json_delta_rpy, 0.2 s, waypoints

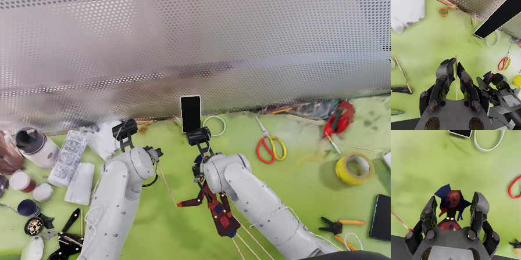R 503 -10 109, 43 12 -90, 20 -98 -4, 82. L 544 152 158, 48 -16 -87, 22 -93 29, 3. Camera 193 71 1009, 44 -6 -90, -15 -99 0

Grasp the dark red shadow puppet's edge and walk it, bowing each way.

{"right": {"position": {"x": -17.6, "y": 1.6, "z": -17.8}, "rotation": {"roll": -0.9, "pitch": 1.5, "yaw": 0.4}, "grip": 0.37}, "left": {"position": {"x": -16.4, "y": 2.0, "z": -26.4}, "rotation": {"roll": -1.0, "pitch": 2.0, "yaw": 0.0}, "grip": 0.00}}
